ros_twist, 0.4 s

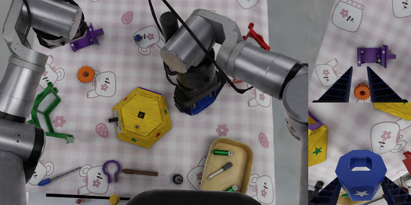R 358 -106 55, -21 -15 -97, 58 -82 0, 74. L 528 257 65, 24 10 -97, 39 -92 1, 33. Camera 162 15 968, 21 1 -98, 3 -100 0

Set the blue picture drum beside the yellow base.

right_twist: {linear: {x: 0.000, y: -0.001, z: -0.006}, angular: {x: 0.00, y: 0.00, z: 0.00}}
right_gripper: {position: 0.034}
left_twist: {linear: {x: 0.000, y: 0.000, z: 0.000}, angular: {x: 0.00, y: 0.00, z: 0.00}}
left_gripper: {position: 0.033}
